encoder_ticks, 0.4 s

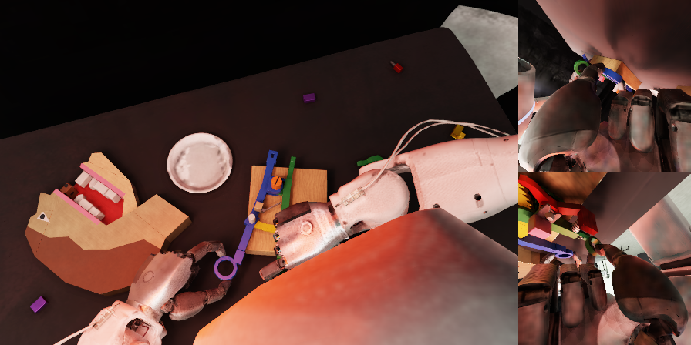R joints 83 -43 -29 107 -120 -19 13, 255 -11 83, -19 34 -92, -48 -85 -22, 6, tips -45 -86 191, -46 -103 194, -28 -77 96, -8 -81 89, 9 -88 81. L joints 82 -58 -44 103 -78 -44 12, 311 85 48, -5 -73 -68, 99 -15 8, 38, tips -56 69 196, -54 119 197, -29 79 95, -10 81 92, 9 87 82. Camera 186 62 801, 34 -14 -93, -37 -93 0
2998,1558,1715,3260,683,1834,2200,6,-45,-86,191,-46,-103,194,-28,-77,96,-8,-81,89,9,-88,81,2979,1393,1543,3220,1158,1548,2184,38,-56,69,196,-54,119,197,-29,79,95,-10,81,92,9,87,82

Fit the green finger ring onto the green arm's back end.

2949,1528,1711,3241,611,1693,2191,0,-46,-86,191,-46,-103,194,-28,-77,96,-8,-81,89,9,-88,81,2979,1393,1543,3220,1158,1548,2184,0,-56,69,196,-54,119,197,-29,79,95,-10,81,92,9,87,82
